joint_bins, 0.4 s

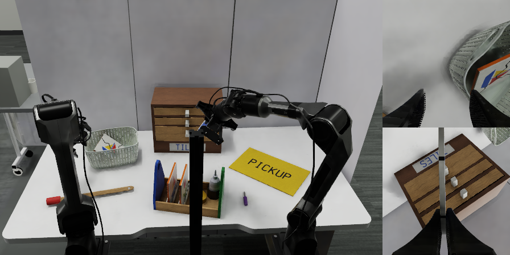R joints 47 82 -64 -34 36 -90, 321 -67 271, 69 28 -67, 18 83 52, 4. L joints 20 97 -62 -20 41 -23, 372 397 134, 38 -7 -92, 80 -48 37, 46. Camera -657 28 870, 84 -3 -54, -4 -100 0

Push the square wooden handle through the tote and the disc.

152 139 116 129 168 119 0 144 129 136 136 139 104 115
